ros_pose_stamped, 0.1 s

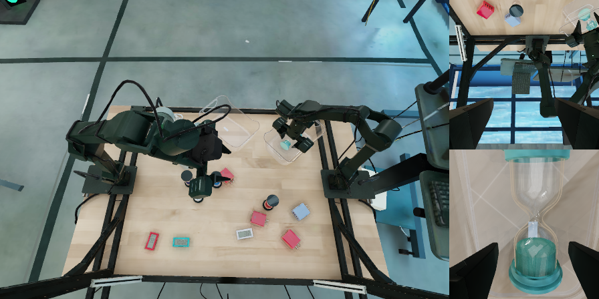R 187 -268 42, -1 -1 -100, -73 -68 1, 57. L -69 19 410, -1 -79 -61, 100 -2 1, 69. Camera -263 24 935, 41 0 -91, 2 -100 1
right_pose: {position: {x: 0.1865, y: -0.2681, z: 0.0423}, orientation: {x: 0.917, y: -0.399, z: -0.004, w: 0.005}}
right_gripper: {position: 0.0568}
left_pose: {position: {x: -0.0691, y: 0.0188, z: 0.4098}, orientation: {x: 0.641, y: 0.629, z: -0.312, w: 0.311}}
left_gripper: {position: 0.0693}

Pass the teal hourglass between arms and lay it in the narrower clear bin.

right_pose: {position: {x: 0.1856, y: -0.2691, z: 0.0825}, orientation: {x: 0.917, y: -0.398, z: -0.005, w: 0.008}}
right_gripper: {position: 0.0580}
left_gripper: {position: 0.0702}
